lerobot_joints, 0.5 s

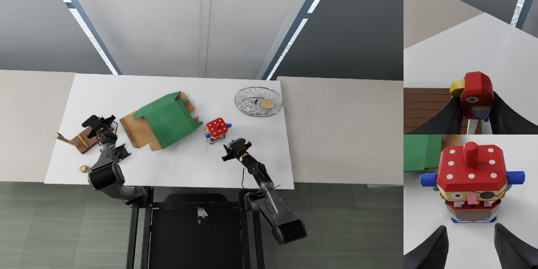R joints 19 62 -28 46 18 -52, 268 -164 173, 64 41 -65, 52 -85 -2, 45. L joints 24 97 -47 -46 -21 27, 378 549 161, 63 61 -49, 71 -70 5, 26. Camera 0 0 1108, 32 -2 -95, 3 -100 3
{"right_j1.pos": 19.1, "right_j2.pos": 61.9, "right_j3.pos": -28.0, "right_j4.pos": 46.1, "right_j5.pos": 17.7, "right_j6.pos": -52.3, "right_grip.pos": 45, "left_j1.pos": 23.8, "left_j2.pos": 97.0, "left_j3.pos": -46.8, "left_j4.pos": -46.0, "left_j5.pos": -20.6, "left_j6.pos": 27.5, "left_grip.pos": 26}

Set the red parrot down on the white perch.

{"right_j1.pos": 19.1, "right_j2.pos": 61.9, "right_j3.pos": -28.0, "right_j4.pos": 46.1, "right_j5.pos": 17.7, "right_j6.pos": -52.3, "right_grip.pos": 45, "left_j1.pos": 23.7, "left_j2.pos": 97.4, "left_j3.pos": -45.7, "left_j4.pos": -45.7, "left_j5.pos": -21.7, "left_j6.pos": 27.1, "left_grip.pos": 15}
